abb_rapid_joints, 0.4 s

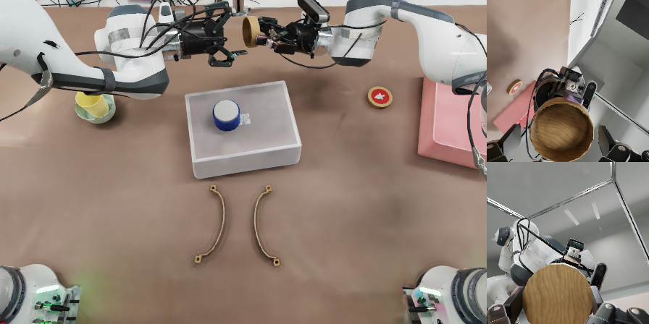R joints -13 79 55 -68 60 106 -114, 623 -32 260, -23 90 37, 92 33 -23, 73. L joints -17 35 -20 -98 -118 140 19, 619 -16 262, 31 -93 -20, 60 3 80, 84. Camera 19 -15 867, 37 1 -93, 0 -100 0
T_ROB_R: MoveAbsJ [-12.6,79.3,54.8,-68.4,60.1,106.3,-114.2], vmax, fine, tool0;
T_ROB_R: g_MoveTo 72.9;
T_ROB_L: MoveAbsJ [-17.4,34.5,-19.9,-98.0,-117.7,140.5,19.4], vmax, fine, tool0;
T_ROB_L: g_MoveTo 83.7;

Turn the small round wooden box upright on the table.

T_ROB_R: MoveAbsJ [-12.7,79.1,54.7,-68.8,60.0,106.4,-114.2], vmax, fine, tool0;
T_ROB_R: g_MoveTo 72.5;
T_ROB_L: MoveAbsJ [-18.4,36.2,-19.8,-95.5,-115.2,141.5,16.5], vmax, fine, tool0;
T_ROB_L: g_MoveTo 84.2;
